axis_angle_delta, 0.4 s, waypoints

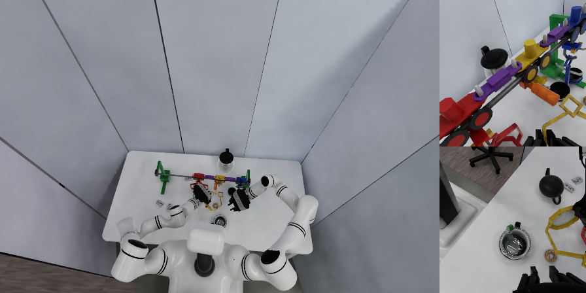R 327 -107 148, -10 47 -88, 85 50 17, 20. L 398 21 140, 61 -37 -70, -69 -68 -24, 4. Camera -103 -35 1409, 54 1 -84, 6 -100 3

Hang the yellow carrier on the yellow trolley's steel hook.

right position: 0.7 3.4 1.3; rotation: 0.33 -0.03 0.94 11.0; gripper: 2.0
left position: 0.0 0.0 0.0; gripper: 0.0
